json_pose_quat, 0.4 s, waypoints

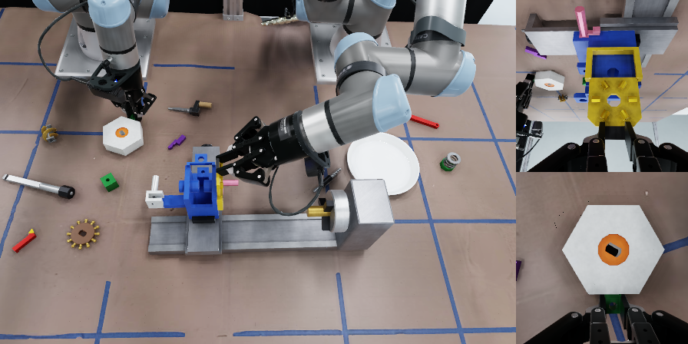R 276 -251 24, 14 -5 -99, -33 -95 0, 19. L 528 -8 214, 3 -82 -57, 100 3 0, 23. Camera 869 17 792, -49 6 -87, 2 100 5
{"right": {"position": [0.276, -0.251, 0.024], "rotation": [0.013, 0.983, -0.165, 0.076], "gripper": 0.019}, "left": {"position": [0.528, -0.008, 0.214], "rotation": [0.333, 0.618, 0.636, -0.320], "gripper": 0.023}}

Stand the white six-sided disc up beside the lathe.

{"right": {"rotation": [0.014, 0.983, -0.165, 0.075], "gripper": 0.000}, "left": {"position": [0.528, -0.008, 0.211], "gripper": 0.001}}
